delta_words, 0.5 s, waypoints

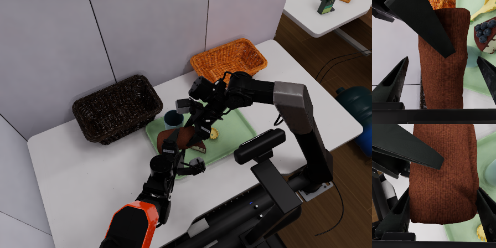R 7 810 451, -63 72 -29, -11 29 95, 74. L -24 807 433, 30 21 93, 18 95 -27, 92. Camera 970, 0 85 53, 100 0 0

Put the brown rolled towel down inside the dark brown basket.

R down 1 tipaway 0 close 40 L right 2 down 1 away 5 tipaway 0 close 74
